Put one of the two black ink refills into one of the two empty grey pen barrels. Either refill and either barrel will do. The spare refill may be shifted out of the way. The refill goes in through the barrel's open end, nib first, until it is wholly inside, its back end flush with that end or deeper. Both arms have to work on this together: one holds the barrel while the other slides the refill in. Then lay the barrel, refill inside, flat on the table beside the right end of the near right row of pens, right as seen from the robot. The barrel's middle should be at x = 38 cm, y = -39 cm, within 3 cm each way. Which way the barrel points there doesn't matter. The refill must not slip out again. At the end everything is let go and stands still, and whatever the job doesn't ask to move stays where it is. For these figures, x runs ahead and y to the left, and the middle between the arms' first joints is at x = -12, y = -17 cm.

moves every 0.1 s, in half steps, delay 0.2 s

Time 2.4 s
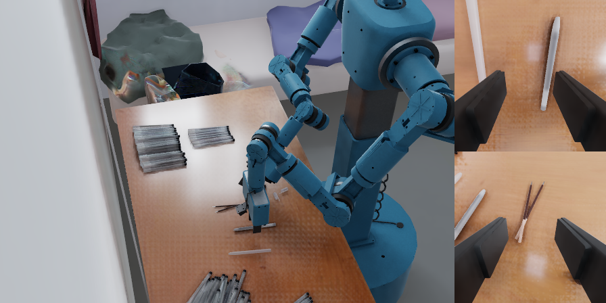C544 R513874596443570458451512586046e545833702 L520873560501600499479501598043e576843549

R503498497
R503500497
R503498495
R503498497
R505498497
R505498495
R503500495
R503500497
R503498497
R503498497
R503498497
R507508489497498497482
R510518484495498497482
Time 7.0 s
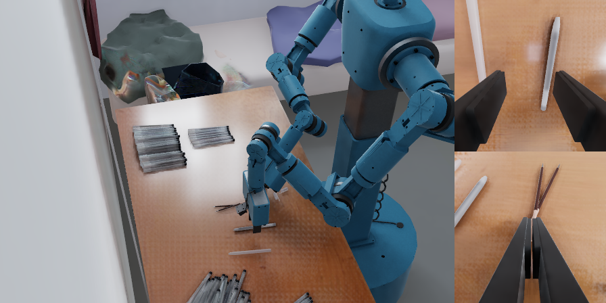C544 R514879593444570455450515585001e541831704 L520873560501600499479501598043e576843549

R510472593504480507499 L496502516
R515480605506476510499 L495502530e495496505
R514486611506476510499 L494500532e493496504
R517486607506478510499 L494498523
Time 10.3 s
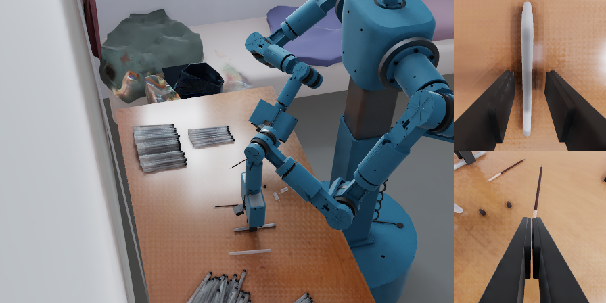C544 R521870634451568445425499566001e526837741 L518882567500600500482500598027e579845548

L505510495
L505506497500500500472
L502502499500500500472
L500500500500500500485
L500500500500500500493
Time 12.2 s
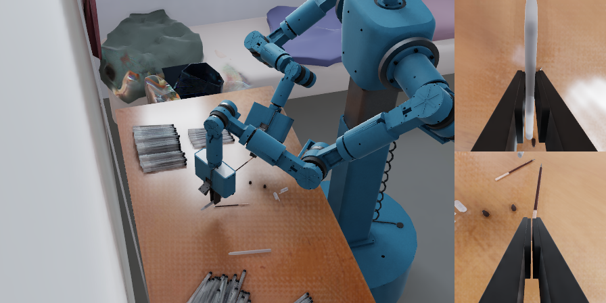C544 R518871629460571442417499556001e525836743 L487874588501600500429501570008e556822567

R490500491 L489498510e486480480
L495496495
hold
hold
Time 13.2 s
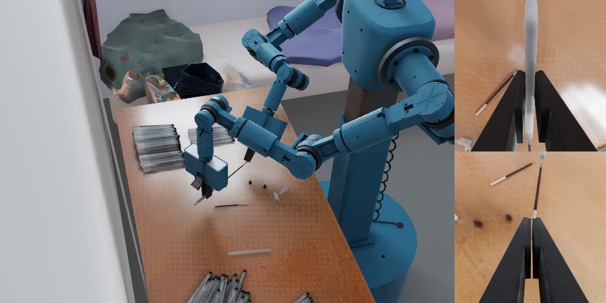C544 R514871626460571442417499556001e523834741 L483873590500600500425500566008e552815569

hold
hold
hold
R496500493
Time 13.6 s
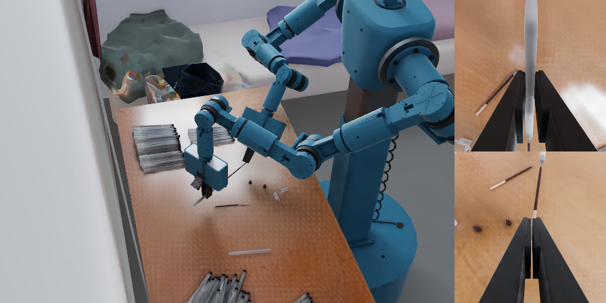C544 R513871625460571442417499556001e523833740 L483873590500600500425500566008e552815569

R489500487
R485500484
R485500484
R487500485
R487500485
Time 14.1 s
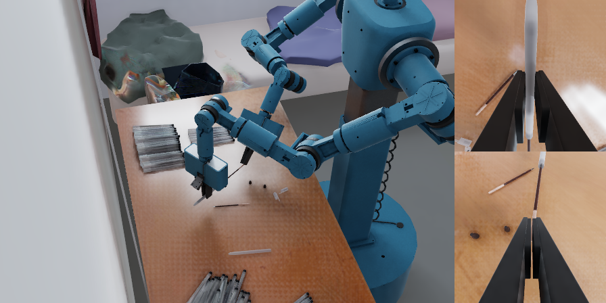C544 R511871622460571442417499556001e523832738 L483873590500600500425500566008e552815569

R492500492
hold
hold
hold
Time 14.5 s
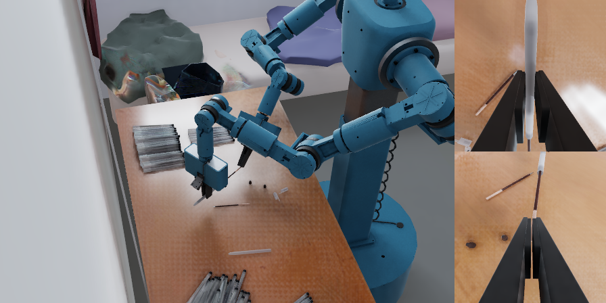C544 R509871620460571442417499556001e522831736 L483873590500600500425500566008e552815569

R490500489
R481500477
R468498463
R460498455
R458496453e507490456
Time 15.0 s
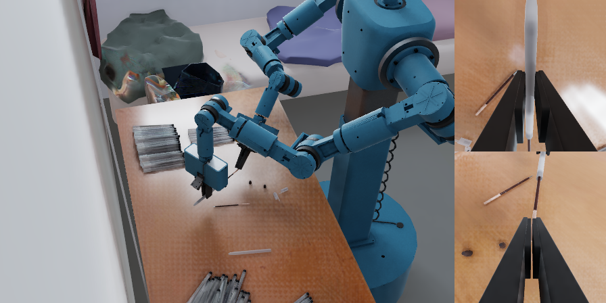C544 R505871616460571442417499556001e522829733 L483873590500600500425500566008e552815569

R459496451e511494455
R470498464
R481498477
R492498490500502500514
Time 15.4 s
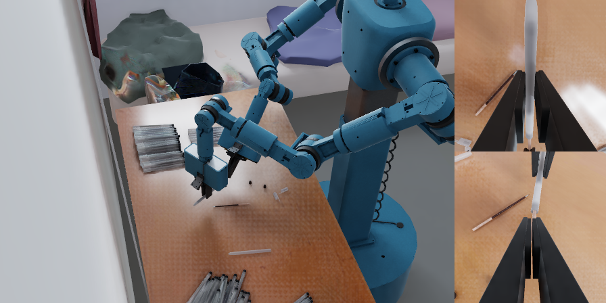C544 R497870606460571442417499556001e522827726 L483873590500600500425500566008e552815569

R499500496500502500512
R500500498500500500507
hold
R511506515500508500500e521526499
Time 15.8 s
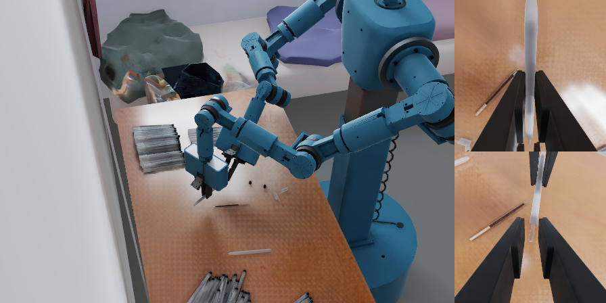C544 R496870605460571442417499556013e523827724 L483873590500600500425500566008e552815569

R522512528500518500500e535540500
R529520524500518498500
R525522516500514498500
R516514504500506500487
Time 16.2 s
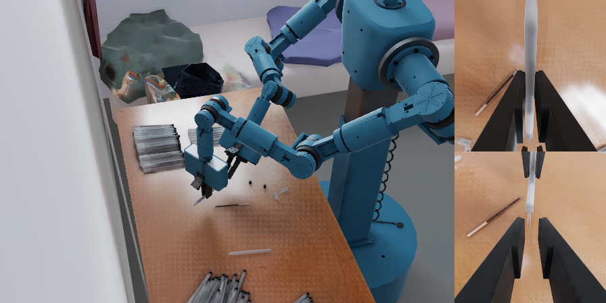C544 R498872609454571446424499564013e526831724 L483873590500600500425500566008e552815569

R509506496500500500487
R503502497
hold
hold
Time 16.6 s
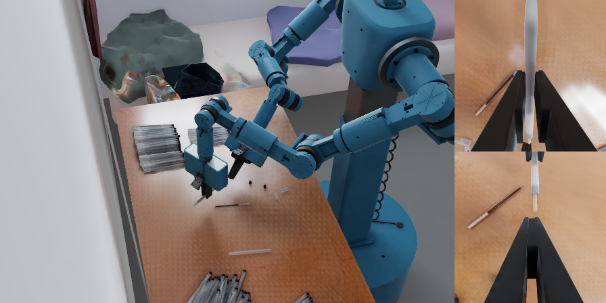C544 R501874610453571448425499566000e529833723 L483873590500600500425500566008e552815569

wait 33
R492502490
R484506480
R484504480
R486502482
R487500485
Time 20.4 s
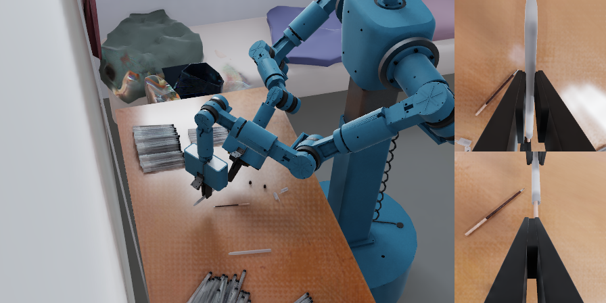C544 R498875607453571447425500567000e529832721 L483873590500600500425500566007e552815569

R487500485
R497500495500500500526
R505500505500500500526e491492504
R500498508500500500518e488490507
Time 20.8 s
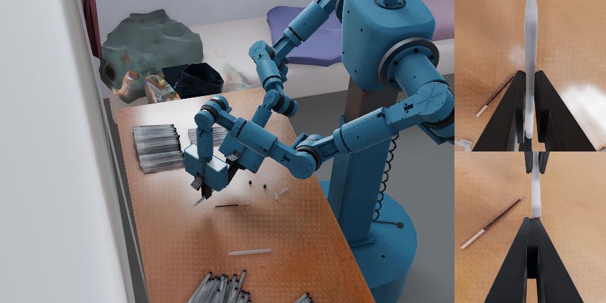C544 R497875604453571447425500566007e529830719 L483873589500600499425501566007e552815569

R492494508
R486494497
R483492485
R476488473
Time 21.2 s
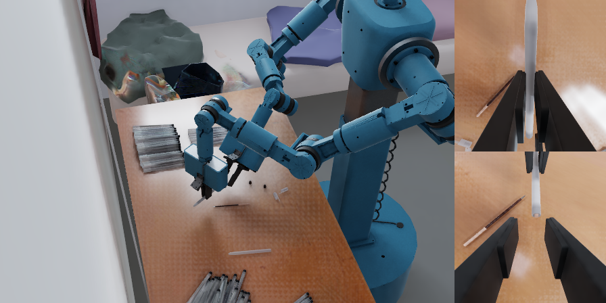C544 R496874605453571447425500566025e527829718 L483873589500600499425501566007e552815568

R472484464
R476486471
R486490482
R494496492
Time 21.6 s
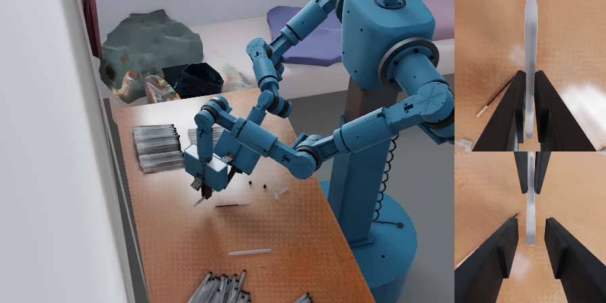C544 R491872599453571448425499566025e526825715 L483873589500600499425501566007e552815568

R499498498
hold
hold
R500500500500500500474
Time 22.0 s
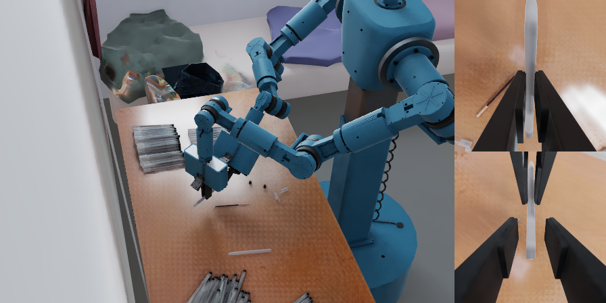C544 R490871598453571448425499566025e526824713 L483873589500600499425501566007e552815568

R500500500500500500474
R500500500500500500486
R500500500500500500494
R500500500500500500494
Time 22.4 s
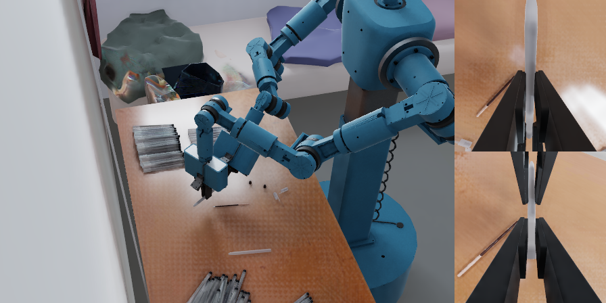C544 R490871598453571448425499566007e526824713 L483873589500600499425501566007e552815568

R500500500500500500494
L500500500500500500526
L500500500500500500526
L497488497500500500519
L495474495e489480470
R510494511 L504450476e489480452
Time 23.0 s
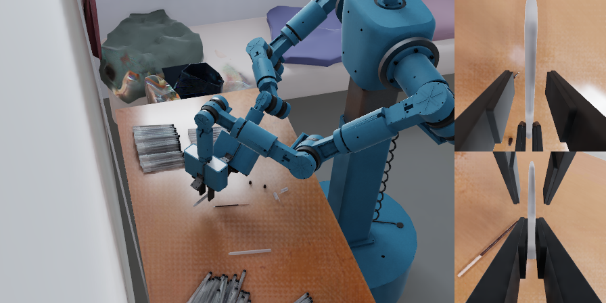C544 R490871598453571448425499566007e526824714 L483872589501600499425501566032e552814567

R517490523 L510434451
R512488559506508493494 L521448450
R501490595512518486494 L531464450
R492488614515524483494 L524480463e510510451
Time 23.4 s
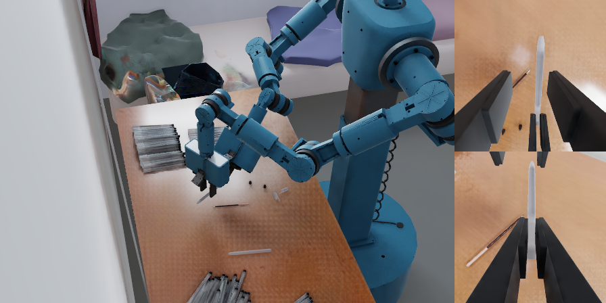C544 R493870604453573450427499568007e525825717 L485860582500600499425501567032e551812559

R486490624517528480494e493512535 L514490477e506502458
R487490627512528484494e501526546 L506496485
R492494626507528489494 L501498496
R494500630503528495494
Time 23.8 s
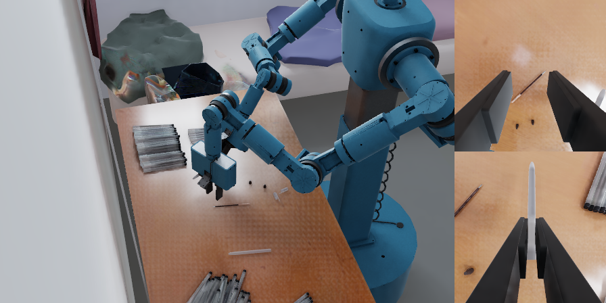C544 R491867630455583468442500581007e523827727 L490858577500600499425501566032e552813553

R496502631500526498494
R499512630499524504494 Le500494484
R497520629498524510494e543560591 Le499492481
R498530625494522517494e563568602 L499500496
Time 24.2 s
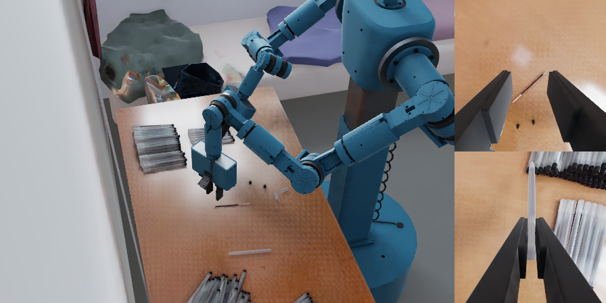C544 R490867657450584478459500591007e525835743 L490858577501600500425501566032e552813552

R501538620493520521494
R504538602496514517494
R502532583496512516494
R501522556497508512494e555530553
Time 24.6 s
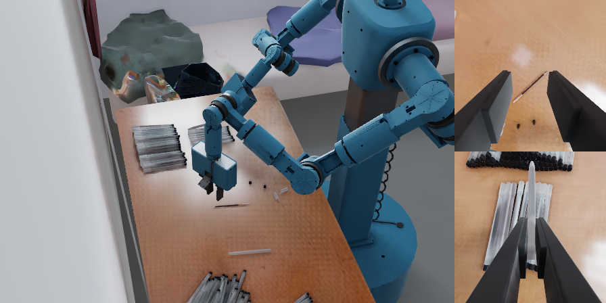C544 R489873681436575482472499596007e536846762 L490858577501600499425501566032e552812550

R502516533499504506494e548526530 Le499494485
R502510515 Le499494485
R501504504
hold
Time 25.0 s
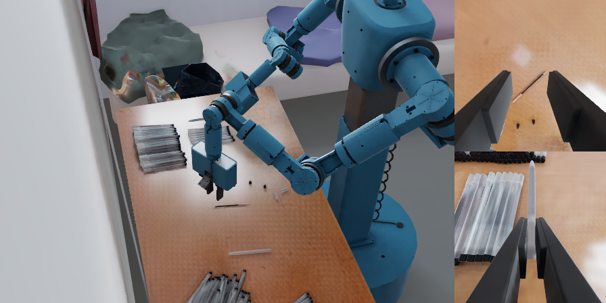C544 R489876689431571483476499597007e544850771 L490858577501600499425501566032e552811549

hold
R500510500
R502522499
R502524499
R502522500
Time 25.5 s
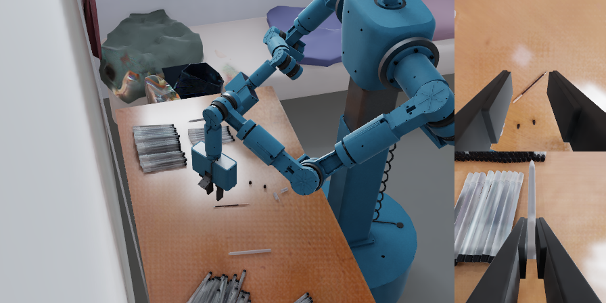C544 R489878689431570483476500597007e545850772 L490858577501600499425501566032e552811548

R500518500e523514498
R500514502e526514496
R502508500
hold
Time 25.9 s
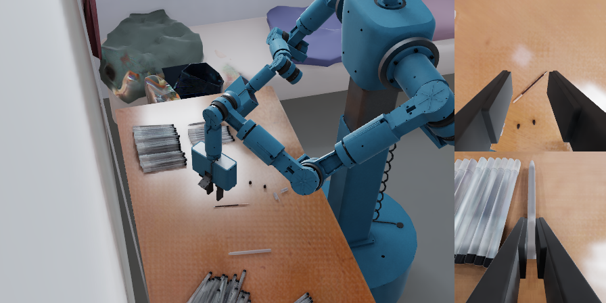C544 R489882689431571484476499597007e548852773 L490858577501600499425501566032e552811548

hold
hold
R500500500500500500514
R500500500500500500512
R500500500500500500508
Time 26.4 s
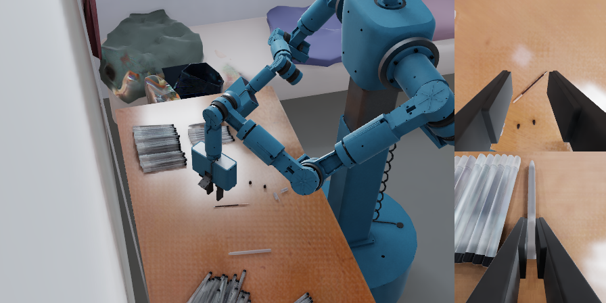C544 R489882690431571484476499597009e549852773 L490858577501600499425501566032e552811548

hold
R504488501
R508478502e514510487
R532468504e529518482
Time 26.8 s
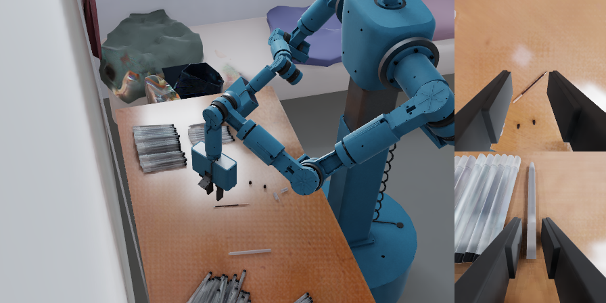C544 R490882690431571484476499597018e550853772 L490858577501600499425501566032e552811548

R556462508
R560470507
R556480506
R542488504e545520484
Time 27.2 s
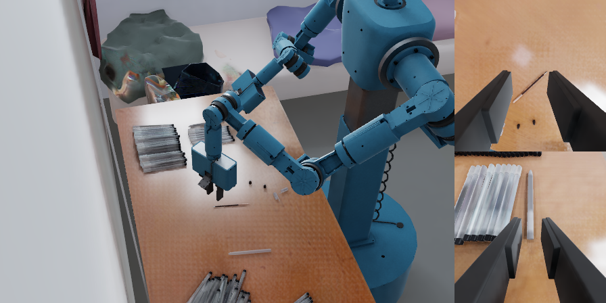C544 R498874692431570484477499597018e555856770 L490858577501600499425501566032e552811548

R526492502e545520484
R514498501
hold
hold
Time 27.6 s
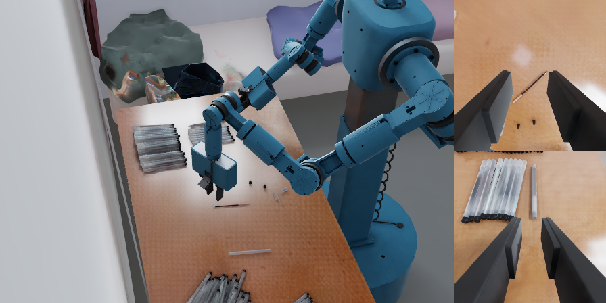C544 R505873692431571483476499597018e561859768 L490858577501600499425501566032e552811548

hold
hold
hold
hold
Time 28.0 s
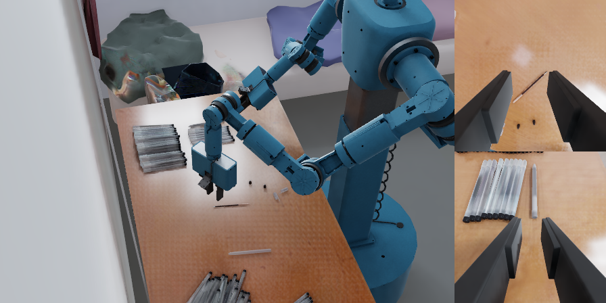C544 R505873692431571483476499597018e561859768 L490858577501600499425501566032e552811548

hold
hold
hold
hold
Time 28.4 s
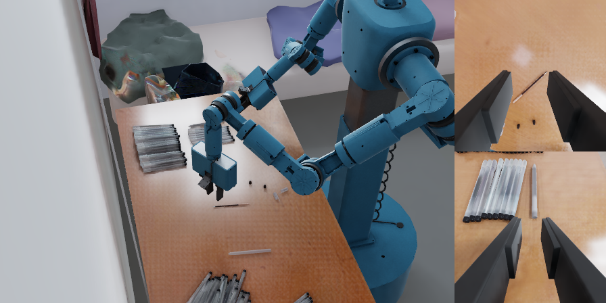C544 R505873692431571483476499597018e561859768 L490858577501600499425501566032e552811548

hold
hold
hold
hold
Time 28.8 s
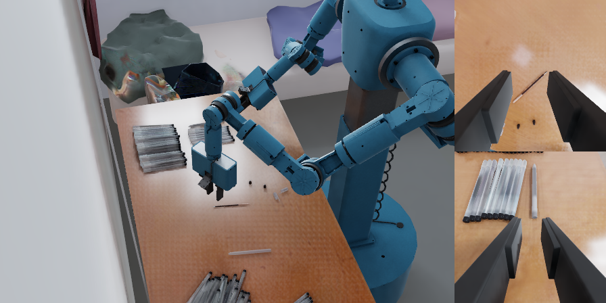C544 R505873692431571483476499597018e561859768 L490858577501600499425501566032e552811548

done
